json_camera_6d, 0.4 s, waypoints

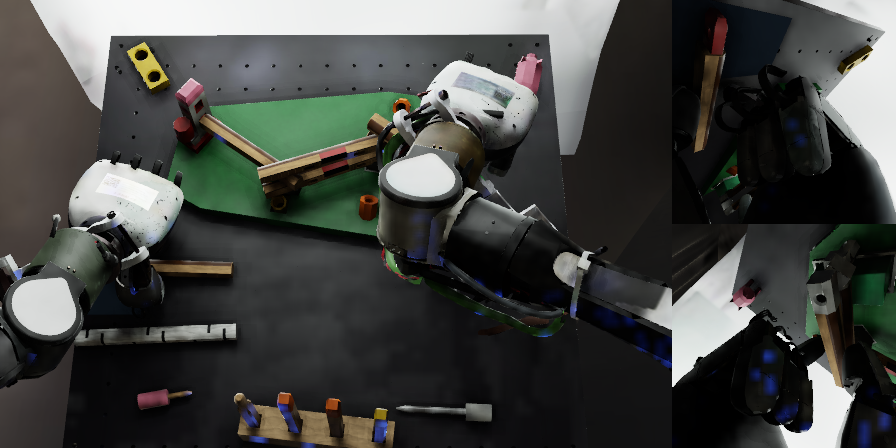R 91 -65 858, -51 -5 86, -61 72 -32, 17, tips 41 92 65, 42 49 70, 23 74 2, 36 73 -13, 47 71 -29. L -185 38 900, 37 41 83, 4 -90 42, 20, tips 35 -95 76, 32 -47 77, 25 -73 17, 41 -70 5, 56 -67 -8. Camera 854, -3 -37 -93
{"right": {"position": [0.091, -0.065, 0.858], "rotation": [0.601, 0.691, 0.401, -0.614, 0.721, -0.322], "gripper": 0.017, "thumb": [0.041, 0.092, 0.065], "index": [0.042, 0.049, 0.070], "middle": [0.023, 0.074, 0.002], "ring": [0.036, 0.073, -0.013], "little": [0.047, 0.071, -0.029]}, "left": {"position": [-0.185, 0.038, 0.900], "rotation": [-0.928, 0.124, 0.350, 0.039, -0.905, 0.424], "gripper": 0.020, "thumb": [0.035, -0.095, 0.076], "index": [0.032, -0.047, 0.077], "middle": [0.025, -0.073, 0.017], "ring": [0.041, -0.070, 0.005], "little": [0.056, -0.067, -0.008]}}

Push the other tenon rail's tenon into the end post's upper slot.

{"right": {"position": [0.091, -0.065, 0.858], "rotation": [0.601, 0.691, 0.401, -0.614, 0.721, -0.322], "gripper": 0.025, "thumb": [0.041, 0.092, 0.065], "index": [0.042, 0.049, 0.070], "middle": [0.023, 0.074, 0.002], "ring": [0.036, 0.073, -0.013], "little": [0.047, 0.071, -0.029]}, "left": {"position": [-0.185, 0.043, 0.903], "rotation": [-0.929, 0.131, 0.347, 0.037, -0.898, 0.438], "gripper": 0.007, "thumb": [0.035, -0.091, 0.074], "index": [0.032, -0.049, 0.076], "middle": [0.025, -0.073, 0.017], "ring": [0.041, -0.070, 0.005], "little": [0.056, -0.067, -0.008]}}
